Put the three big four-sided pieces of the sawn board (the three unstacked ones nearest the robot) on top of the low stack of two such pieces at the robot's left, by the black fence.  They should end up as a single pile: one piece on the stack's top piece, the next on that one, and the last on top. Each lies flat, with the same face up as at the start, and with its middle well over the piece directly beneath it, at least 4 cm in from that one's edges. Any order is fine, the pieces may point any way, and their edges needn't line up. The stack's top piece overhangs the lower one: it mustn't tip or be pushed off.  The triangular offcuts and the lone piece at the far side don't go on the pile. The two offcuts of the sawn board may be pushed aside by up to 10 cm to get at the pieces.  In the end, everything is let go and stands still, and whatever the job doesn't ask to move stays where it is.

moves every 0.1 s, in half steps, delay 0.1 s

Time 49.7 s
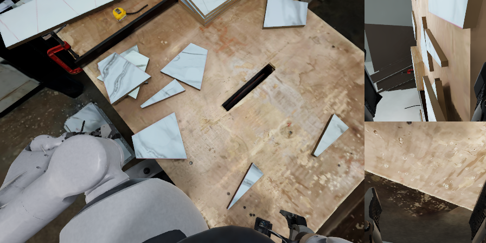C576 R583657198510599496530501595095e538540159 L438676281596519522482598496098e393613208

hold
L508514480501510501488
L517528461500520503488
L523534453499522504483
L523532453499522504489
L524532451500524503485
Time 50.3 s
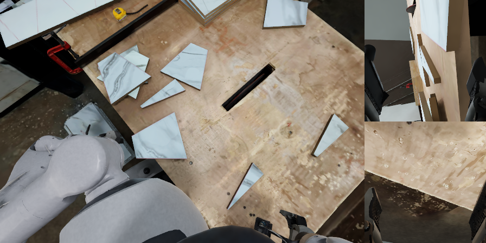C576 R583657198510599496530501595095e538540159 L441681273597521511479598498081e392615209

L524532451500524503490
L527530457500524503484
L532528461499524501489e482504527
L539518476500516497489e482504527
L539510488498508493494
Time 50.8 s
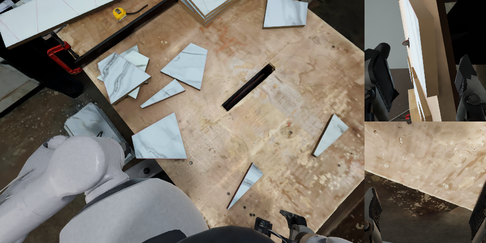C576 R583657198510599496530501595095e538540159 L447689263597524492476597502060e390617212

L538504498500504492493
L541502503500502492500
L541502506500502492494e491512521
L541502506500504492500e488512524
L528498499500504494478
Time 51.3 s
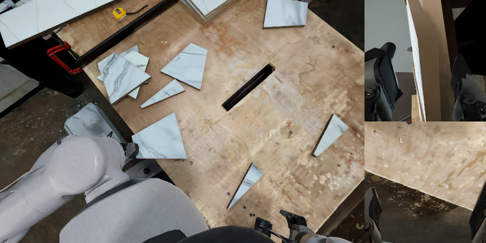C576 R583657198510599496530501595095e538540159 L456690263598518489482598501050e389621215

L517496500500502497480
L506496500500500500466
L503494500500500500477
L503488500500500500477e492486509
L501484501501500499481e490482507
